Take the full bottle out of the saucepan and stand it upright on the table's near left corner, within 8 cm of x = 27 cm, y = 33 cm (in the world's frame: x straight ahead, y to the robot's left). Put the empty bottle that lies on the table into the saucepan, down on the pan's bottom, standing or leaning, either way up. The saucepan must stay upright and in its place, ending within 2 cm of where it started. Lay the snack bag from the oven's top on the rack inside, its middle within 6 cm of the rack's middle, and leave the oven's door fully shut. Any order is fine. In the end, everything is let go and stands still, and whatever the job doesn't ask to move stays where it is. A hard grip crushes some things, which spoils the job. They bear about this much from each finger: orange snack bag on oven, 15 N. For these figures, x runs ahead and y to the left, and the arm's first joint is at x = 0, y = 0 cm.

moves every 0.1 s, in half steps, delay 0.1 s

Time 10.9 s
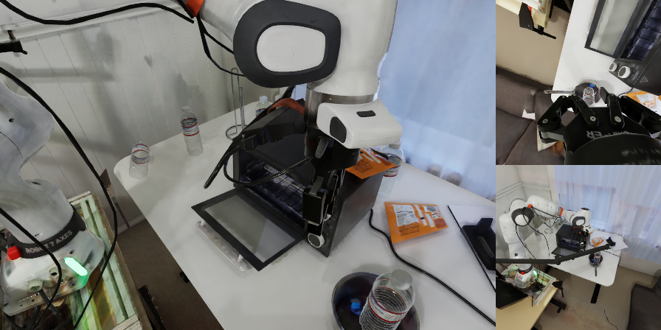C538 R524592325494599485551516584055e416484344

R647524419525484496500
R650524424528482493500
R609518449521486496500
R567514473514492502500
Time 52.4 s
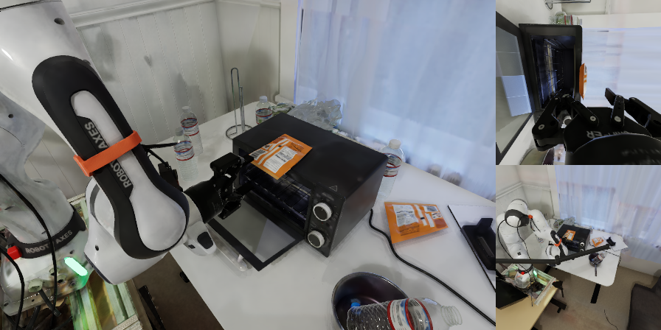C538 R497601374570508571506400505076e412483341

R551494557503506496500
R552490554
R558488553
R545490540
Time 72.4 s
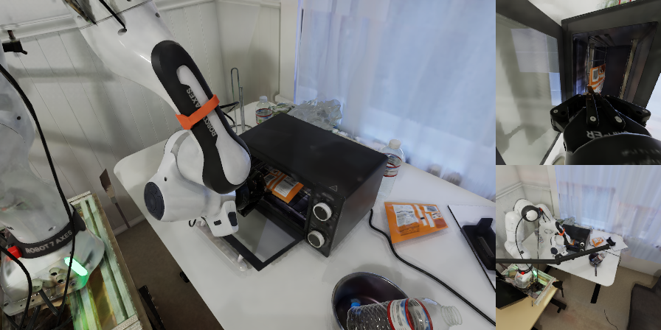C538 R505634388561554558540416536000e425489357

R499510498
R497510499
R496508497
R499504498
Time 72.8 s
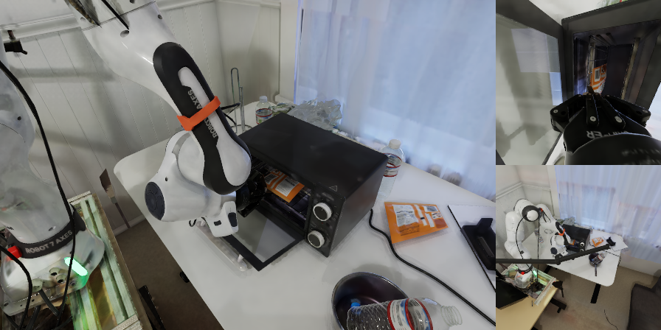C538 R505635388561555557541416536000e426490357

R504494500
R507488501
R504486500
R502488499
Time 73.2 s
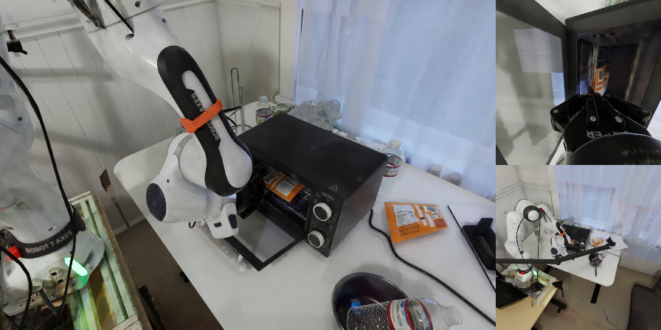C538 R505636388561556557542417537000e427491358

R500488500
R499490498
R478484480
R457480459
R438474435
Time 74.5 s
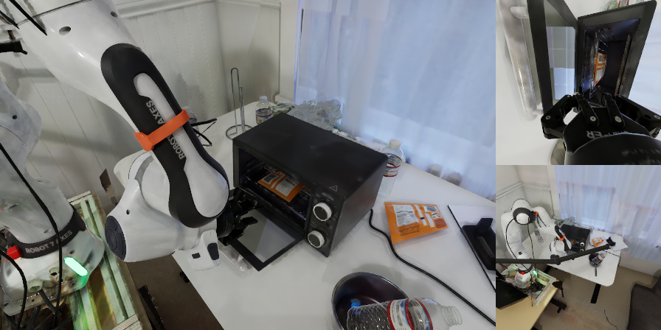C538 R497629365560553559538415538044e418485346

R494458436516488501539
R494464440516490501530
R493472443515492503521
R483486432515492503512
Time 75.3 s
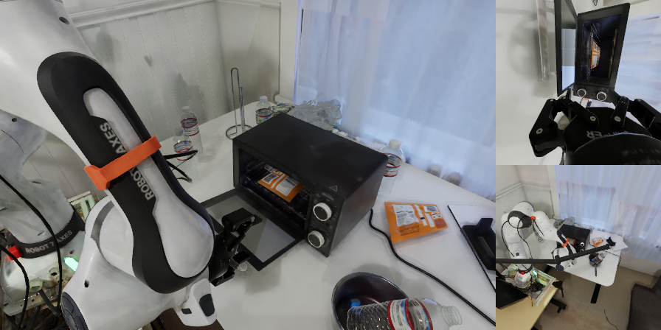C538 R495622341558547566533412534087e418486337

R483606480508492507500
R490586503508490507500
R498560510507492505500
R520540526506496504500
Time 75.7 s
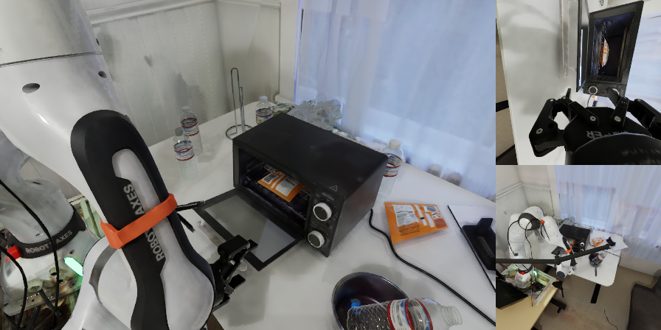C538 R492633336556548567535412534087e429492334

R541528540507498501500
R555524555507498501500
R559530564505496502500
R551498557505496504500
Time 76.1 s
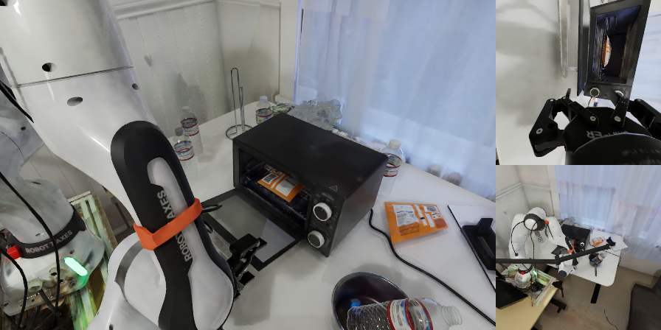C538 R499636341557546568533411532087e434495336

R541466549503496505500
R534432536502500508500
R533400535503502505500
R544374547
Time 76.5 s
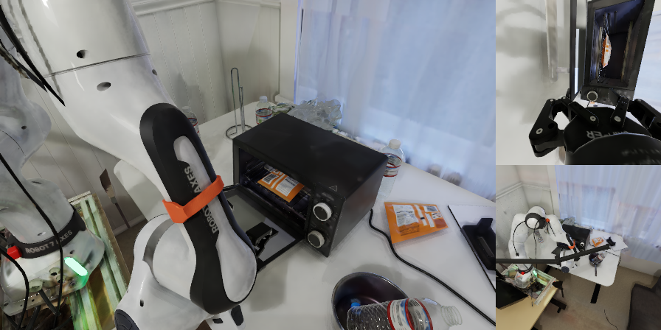C538 R505635346555548568534412534088e434495339

R548364559507498501500
R551372570507498501500
R555386577505498502500
R560404584506496504500
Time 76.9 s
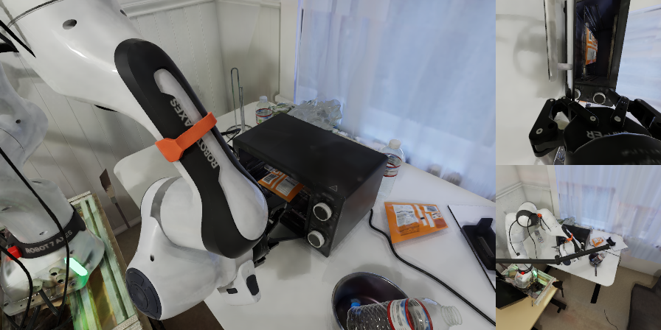C538 R513620352556548567534412534088e423488342

R568418589506498504500
R571438587506498504500
R569454584506498504500
R558472569506498504500
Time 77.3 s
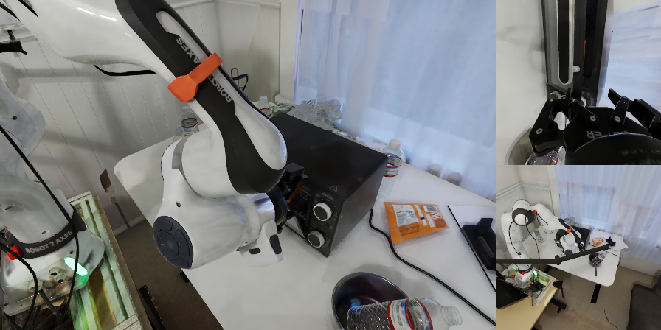C538 R523609362556547568533412534088e418485344

R546486555507500505500
R537498542505500506500
R533508535504500507500
R532512531504500507500
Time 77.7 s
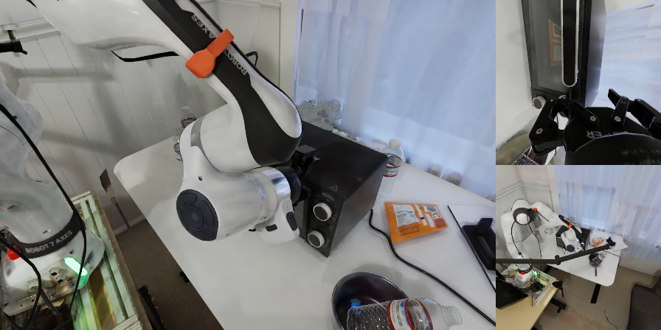C538 R529604369556546569532411533087e419485346

R532514531504500507500
R524514526503500505500
R519516520501502506500
R512516514501502506500
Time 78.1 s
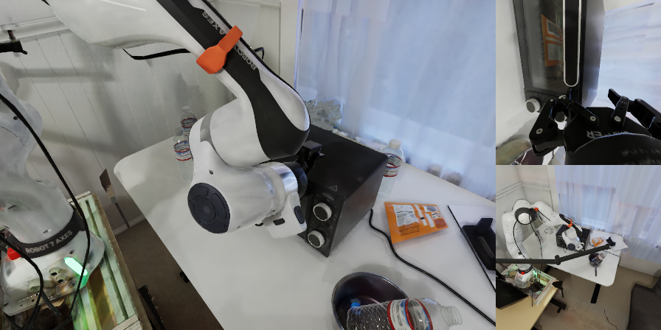C538 R532604372556545569532411533087e420486347

R508516512502500508500
R507516510502500508500
R505516509502500508500
R505516509501500506500
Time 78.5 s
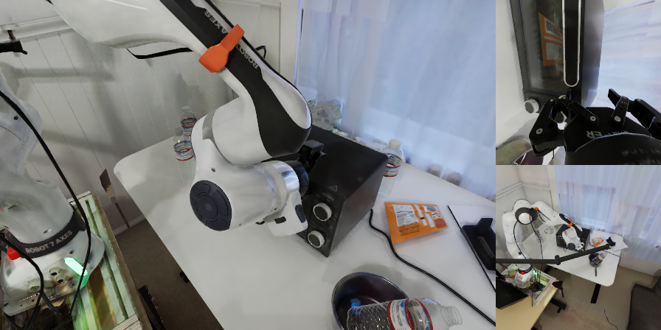C538 R533604372556546569533411532087e421486348

R503514510
R505510509
R505504509
R505500509
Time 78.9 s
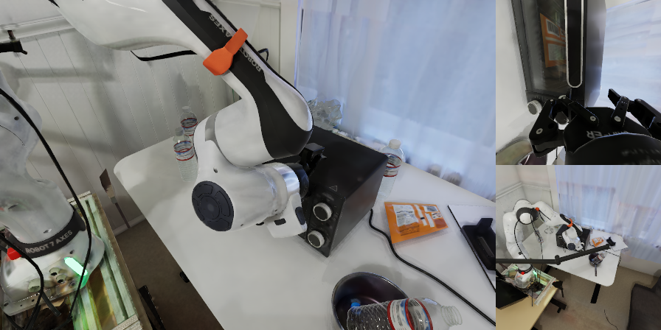C538 R533606372556547568535412532088e422487348

R505498509
R505498509
R505498509
R505498509
R505498509
R505498509
R505498509
R505498509
R484490490
R462484470
R434464446
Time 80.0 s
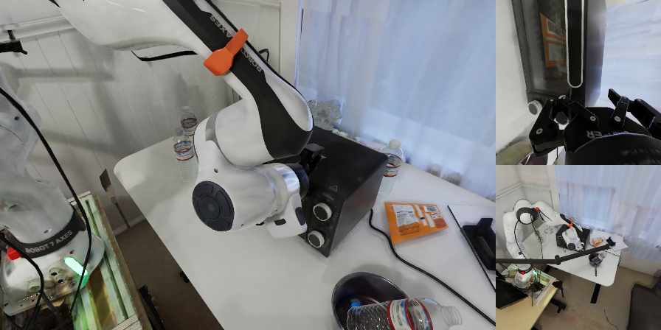C538 R533606372556547568536412532088e421486348

R410444425
R384408422498496501500
R366380431495494503500
R357388474476488510467
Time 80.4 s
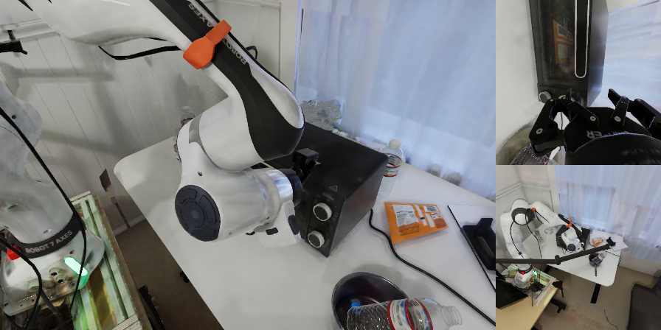C538 R526602363553551568537414536087e414484345

R354408513456482515467
R355438556441478521471
R363462579431474524480
R368480580428474526490
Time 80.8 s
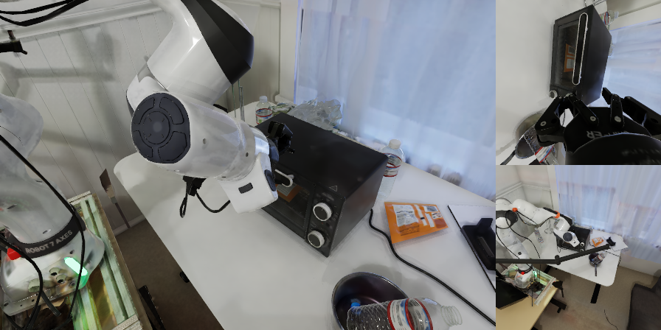C538 R511590365540570559540428557060e391478342

R373494572423474526500
R376502556421474526500
R380506543421476529500
R379508539421476531500
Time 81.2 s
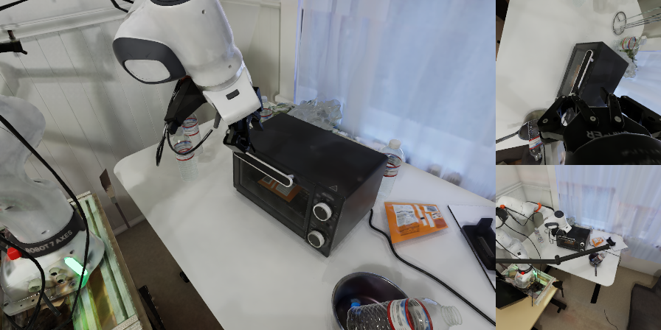C538 R496587383522592533536461585054e377478347

R383506535421476534500
R383506544424472532500
R380506552430468529500
R381514563447464525500
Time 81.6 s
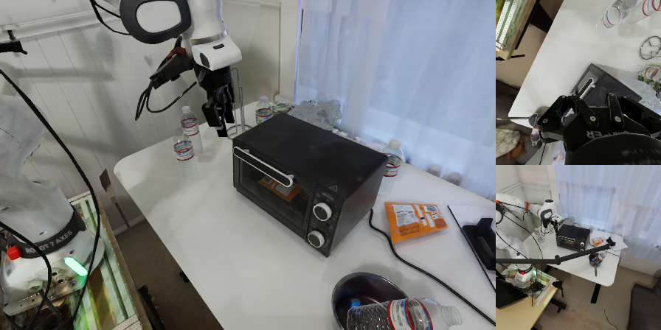C538 R479587398506600499524499597054e372479354

R384522568463462521500
R388530566481462516500
R390536562495462512500
R392538562505464511500
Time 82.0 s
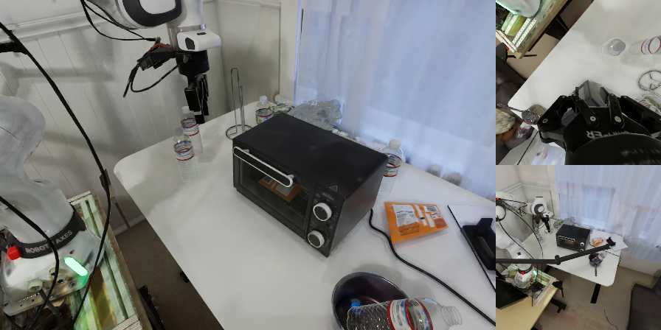C538 R462590416502599486503514599054e373479356

R390542565515462508500
R394548565521460505500
R396550564521460503500
R429540527513472503500
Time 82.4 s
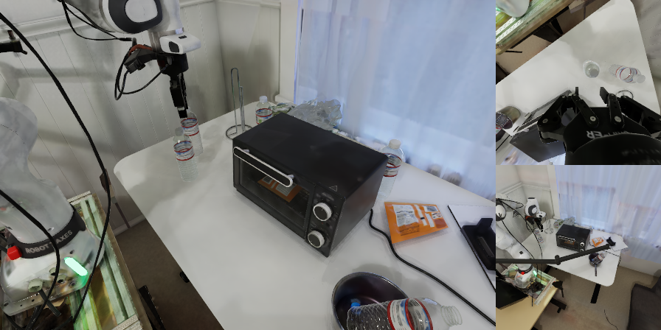C538 R445594434500600496483504599054e372479355

R462530492505484502500
R494522467498492501500
R508518458
R508516458
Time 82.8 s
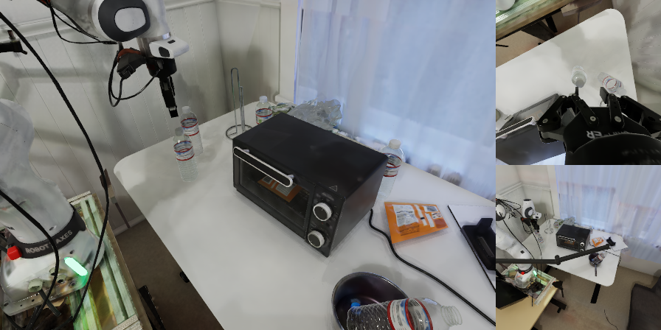C538 R437596440500600502475499597054e371479354

R508516458
R510512461
R508506471
R504498482
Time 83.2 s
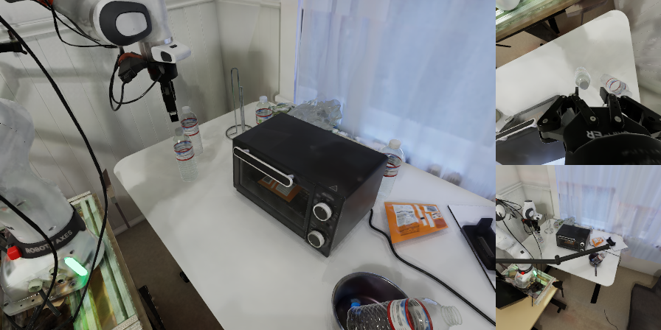C538 R438598436499600500474500596054e370479354

R501494493
R499494498
R498496501
hold
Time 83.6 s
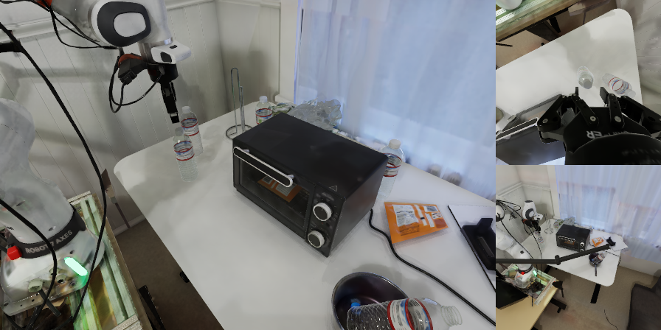C538 R439598435500600500474500596054e369480353

R496502502
R495502503
R495502503
R496502502
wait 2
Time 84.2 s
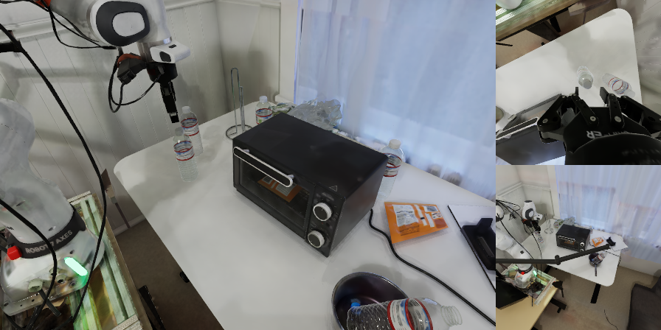C538 R438598435501600500473500596054e369480353

hold
R498522501
R499542503
R499556503
R504564507
R507562505
R512560505
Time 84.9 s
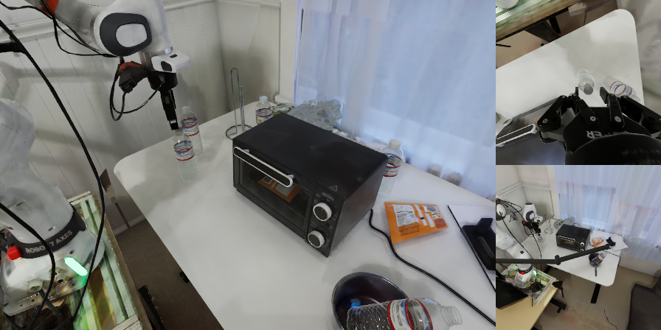C538 R437604434499600500473500596054e372479355

R513542504
R513526504
R513512504500502496460
R513506504500502496460
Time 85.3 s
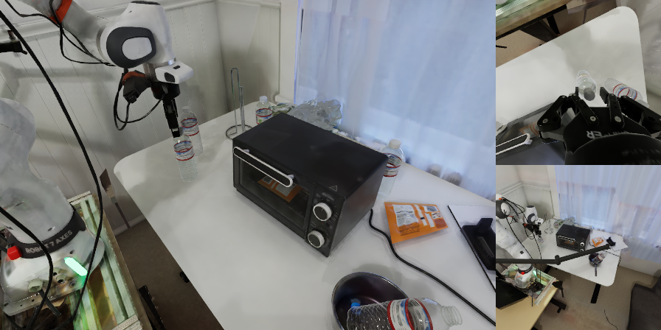C538 R437610435498600500473499596053e377479357

R511502504500500496460
R508502503501500497460
R504500503499500498467
R503500501500500500471
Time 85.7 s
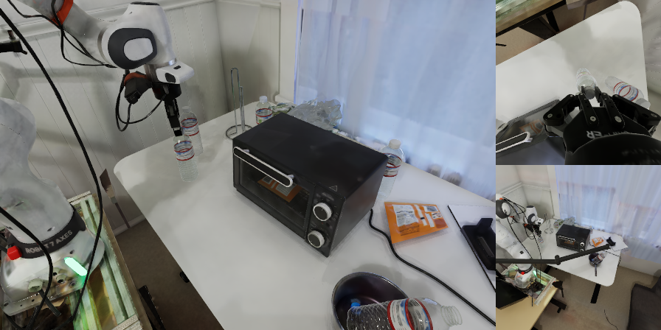C538 R438611435500600500474500596029e378479358

R503500501500500500471
R503500501500500500471
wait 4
R500486500
R500470500
R500454500
R500438500
R497438499
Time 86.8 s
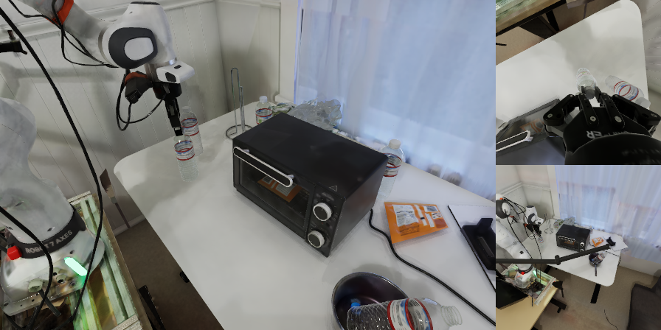C538 R439610435500600500474500597029e377479358

R496444500
R490454498
R488462499
R487466497
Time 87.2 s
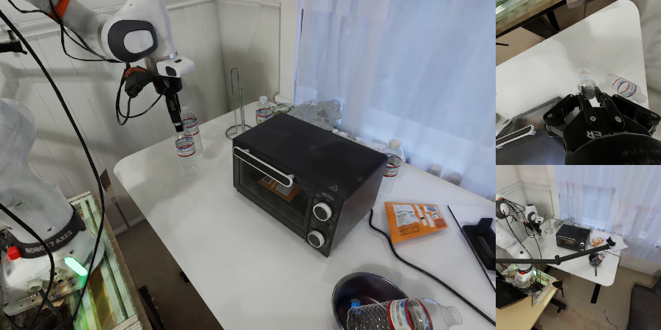C538 R440607435501600499475501597029e376479357

R487468500
R487470502
R489476501
R494486501
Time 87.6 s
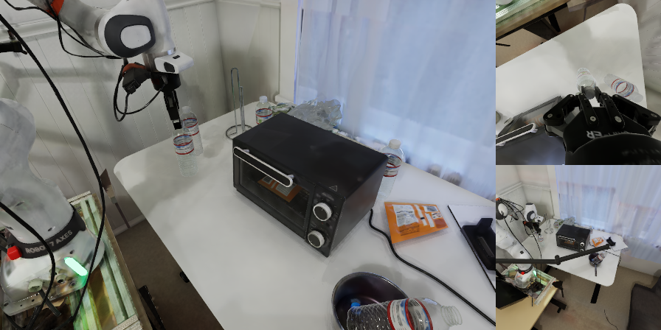C538 R439604435500600499474501597029e374479356

R497496499
R501504497
R501508497
R501510497
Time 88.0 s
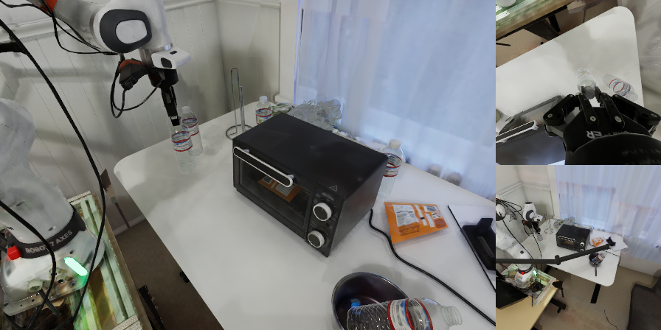C538 R438602435501600500473500596029e371479355

R500510500
R500510500
R501508502
R502506504
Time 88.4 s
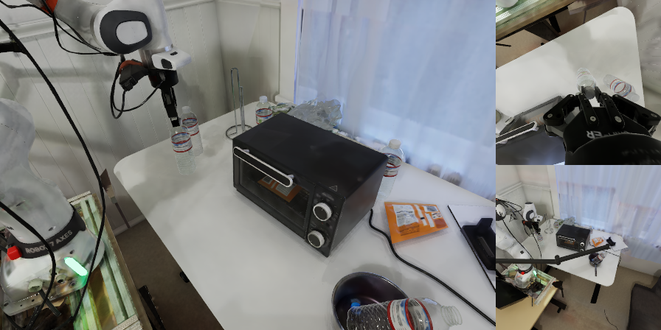C538 R438602435500600499474501596029e371479355

R502504504
R505500504
R505500504
R505498504
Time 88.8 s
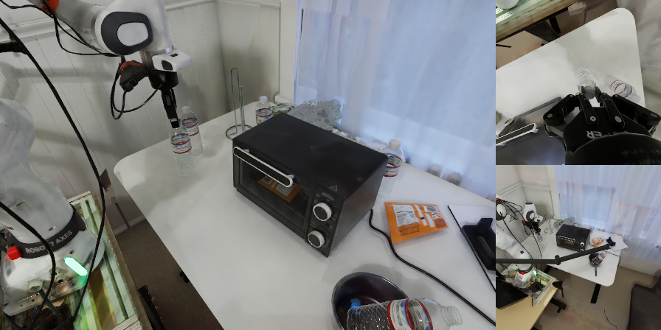C538 R438603434499600499474501596029e372479355

R505498504
R504500503
hold
hold
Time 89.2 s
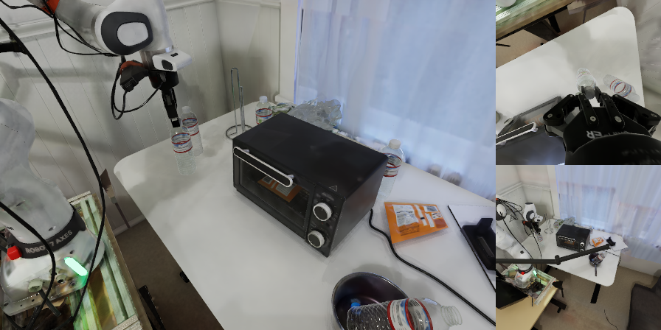C538 R438603435500600500474500596029e372479355

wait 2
R472500512500492500490
R444498522500486500490
R413496535500478500490
R391494542500474500490
R384492541500472500490
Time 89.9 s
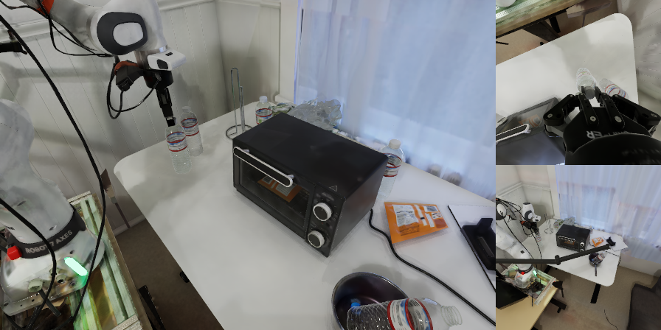C538 R431603439500600500467500594029e371479354

R384490537500472500490
R393490532499476498490
R400490528499480498490
R410492526499488498490
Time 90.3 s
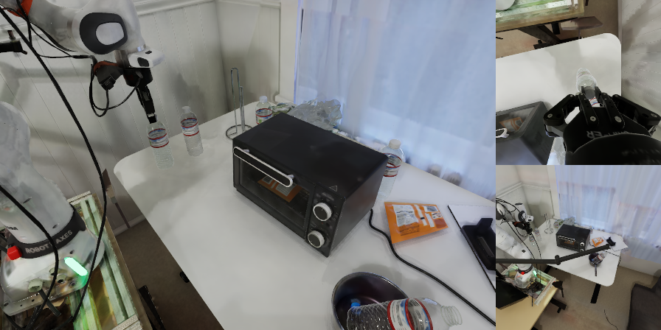C538 R414604446499600500453500589029e368480353

R417492526500494500490
R425494525
R427496524
R433504523
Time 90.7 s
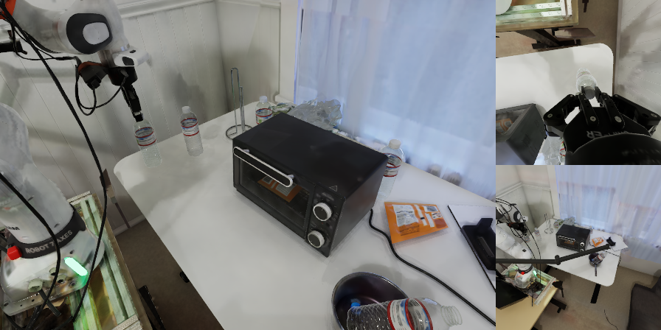C538 R404604449500600500449500586029e367480352

R436510524
R452524520
R469534514
R484536508
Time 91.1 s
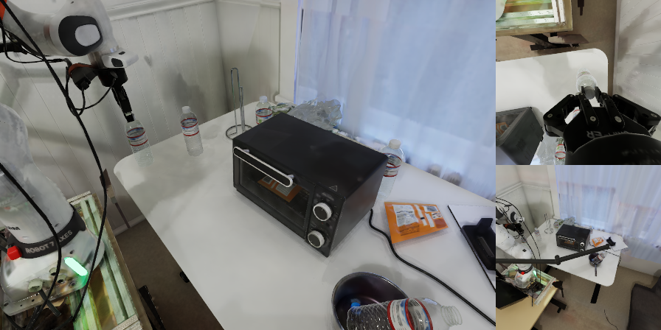C538 R395606452500600500448500586029e367480353

R496538505
R503528501
R505518497
R505510497498502496540
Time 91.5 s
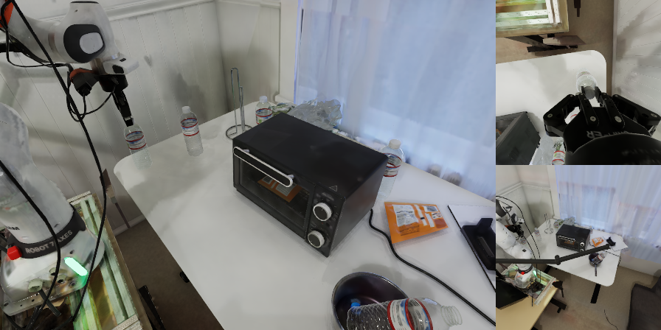C538 R393610453498600501449498586029e370480356

R505504497499502494540
R504504495497502495540
R503506492497502495540
R503506492496500497540
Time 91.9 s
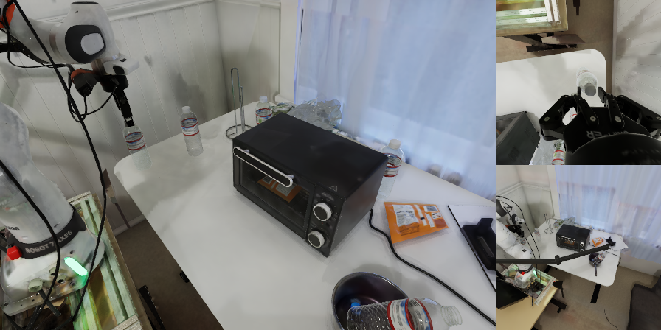C538 R393610454499600501449498586050e371480357

R501506493497500499532
R501504493497500499523
R501504493498500501514
R499504494498500501505
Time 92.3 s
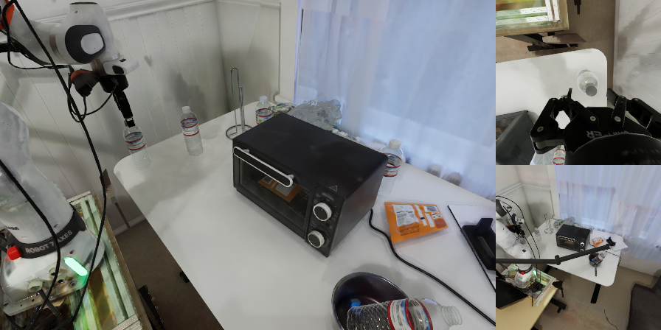C538 R393610454500600501450500586085e371480357

R499504494
R498502496
hold
hold
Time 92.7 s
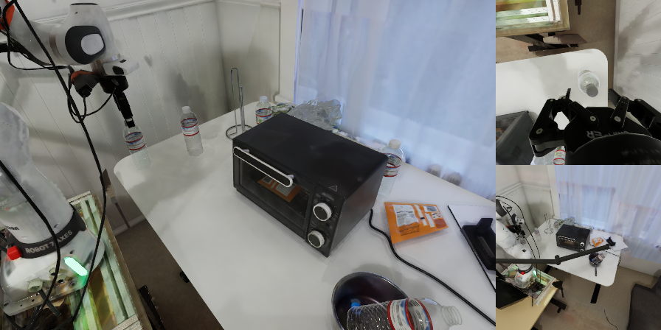C538 R393611453500600500450500586087e371480357

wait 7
R500474500
R500448500
R510418497
R520394495
R553398480
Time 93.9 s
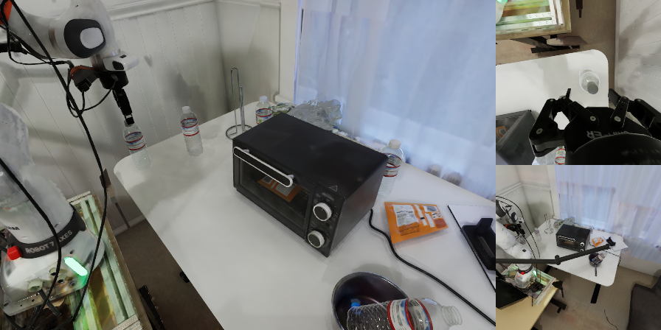C538 R394608453499600498450501587087e370480356

R581410465506498499500
R604426454
R612438447
R616448446
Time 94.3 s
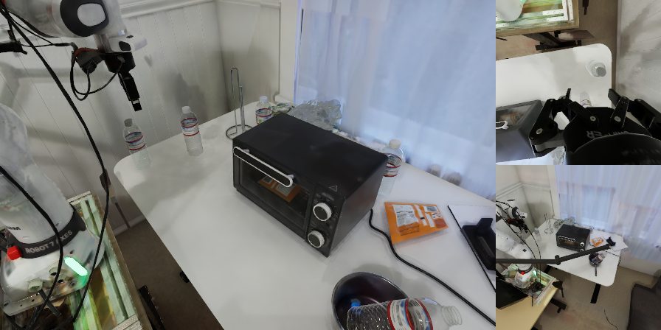C538 R407594448500600499450501587087e364481348

R620452441
R625454441
R625452441
R587462460
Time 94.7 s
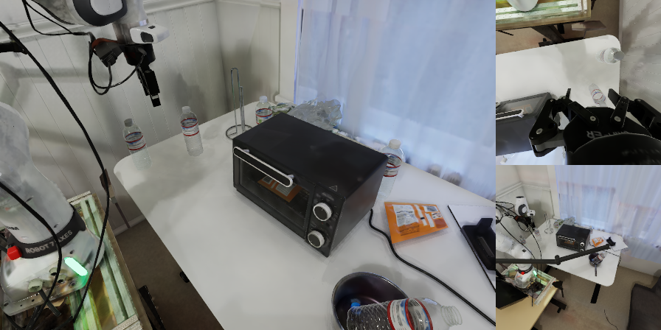C538 R426587440499600500451500587087e364481347

R548472480
R515482495
R503488501
R501490502
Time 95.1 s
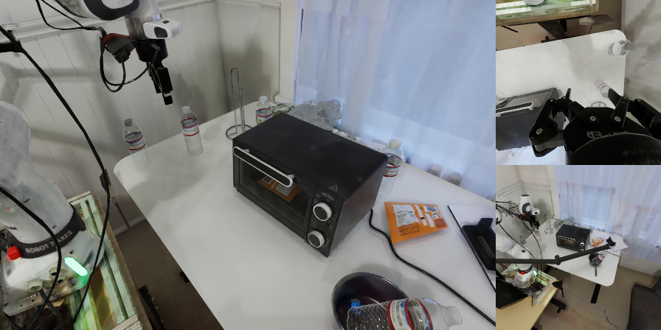C538 R434585436499600500451499587087e364480347

R501490502
R500494500
hold
hold
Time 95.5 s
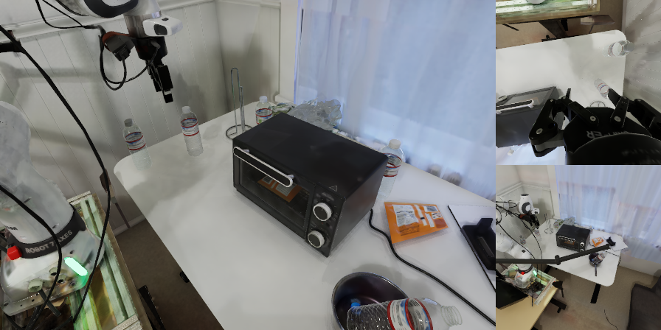C538 R434583436499600500450500586087e364480346

hold
hold
hold
hold
